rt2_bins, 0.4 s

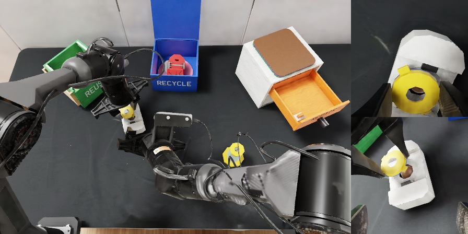R 262 95 102, 70 39 -60, 13 -90 -42, 75. L 348 160 65, 0 1 -100, 61 -79 0, 39. Camera -1 -5 718, 44 3 -90, 0 -100 -3

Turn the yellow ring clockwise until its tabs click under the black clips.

0 123 140 105 87 97 143 64 128 128 127 129 130 128 185
